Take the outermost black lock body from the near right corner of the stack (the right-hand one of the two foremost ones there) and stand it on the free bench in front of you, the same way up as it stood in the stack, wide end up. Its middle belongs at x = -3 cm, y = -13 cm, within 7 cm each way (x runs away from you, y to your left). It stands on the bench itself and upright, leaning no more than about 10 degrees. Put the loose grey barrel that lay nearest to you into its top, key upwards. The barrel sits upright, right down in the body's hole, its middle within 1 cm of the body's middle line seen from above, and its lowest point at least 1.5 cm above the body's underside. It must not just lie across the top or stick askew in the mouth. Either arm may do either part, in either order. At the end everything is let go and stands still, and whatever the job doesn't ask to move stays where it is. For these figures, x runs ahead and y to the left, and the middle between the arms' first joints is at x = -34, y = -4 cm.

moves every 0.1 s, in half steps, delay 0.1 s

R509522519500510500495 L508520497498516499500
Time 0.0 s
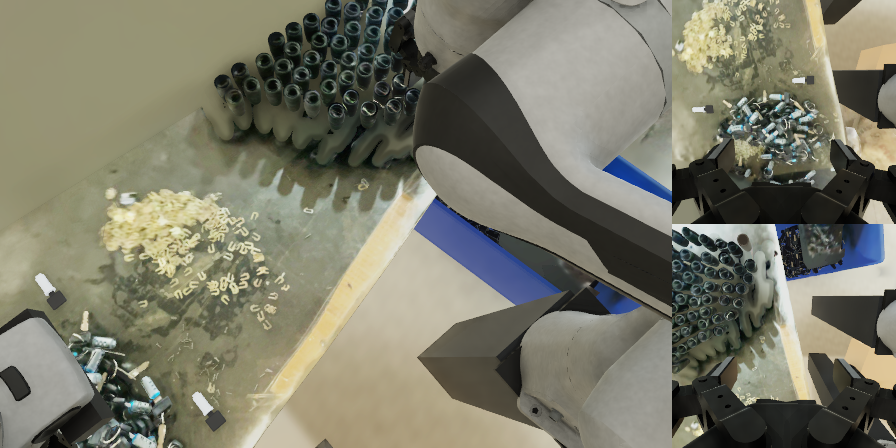C578 R527652310504600498567496426085e603564223 L442649236501600499563499422085e517565146

R516544536500520500495 L513542495496532498500
R516546536500520500495 L515544496496530498500
R524566544498524499495 L519560493496536500493
R525576551499528497495 L519568493494544499493
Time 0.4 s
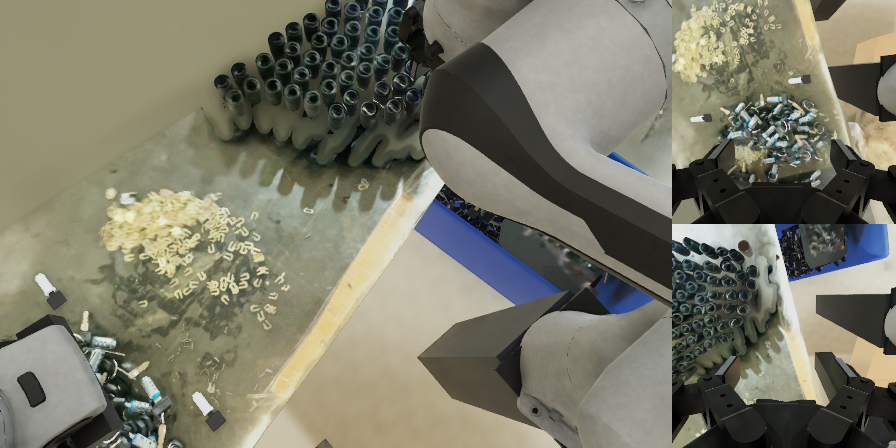C578 R529655314502600499562498422080e602564224 L444652236501600498555497416085e517565146

R518564541499524497495 L514560493496538500494
R523570546500526496495 L517564492494540499500
R525574551500528496495 L517570492494544499500
R521560541500524496495 L511560494496536500500
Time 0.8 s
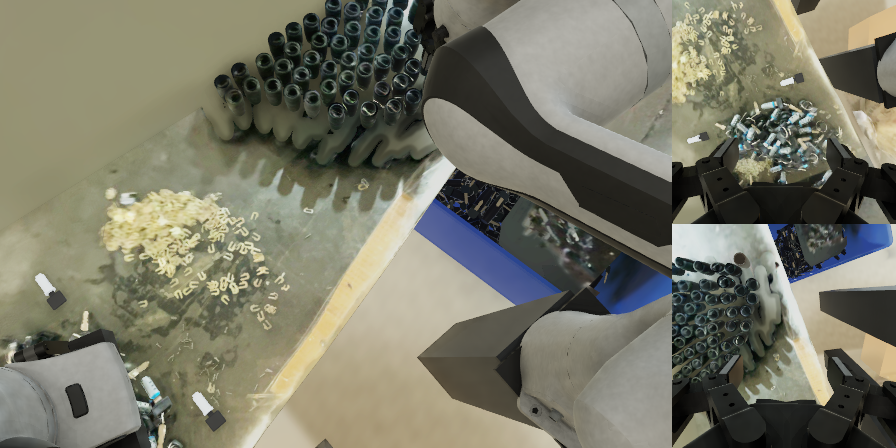C578 R531663320501600499552499415073e597561228 L447659235501600495538496408078e516565145

R525568547498526495495 L513566495494540499494
R527572552500528496495 L514570493494544499494
R522562543500522496495 L511560494495538497494
R527570546500524496494 L516566494495540497500
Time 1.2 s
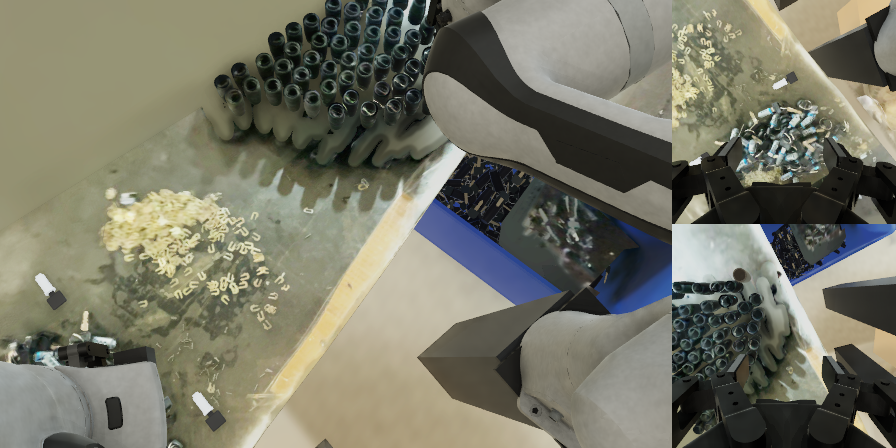C578 R534671327500600499542499409065e592559234 L449666234499600493520494402072e513565144

R527574550500528496494 L516572494493546497500
R523562541500524496495 L513560495494538499500
R526568545498526495495 L516566494492540498493
R527574550498528495495 L519570493492544498493
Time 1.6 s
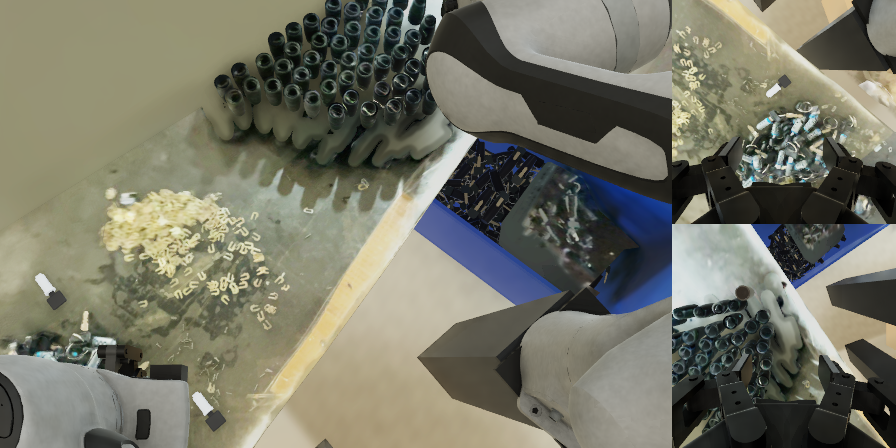C578 R537679333499600499531500405060e586557242 L451673233499600491501491400072e510564145

R521560545500522496495 L513560495495536497493
R522566552498524495495 L517566492495540497500
R524570557498528495495 L517572492495546497500
R518558548498524495495 L514560493495538497500
